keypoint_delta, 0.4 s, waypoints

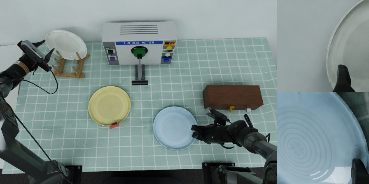R 219 840 153, -37 92 14, 85 39 -34, 10. L -388 690 488, 38 31 87, 62 62 -49, 39. Camera 858, -2 92 38, 100 2 0

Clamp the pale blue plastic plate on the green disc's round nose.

R500500500508504496491496503 L563491476485528494491514501
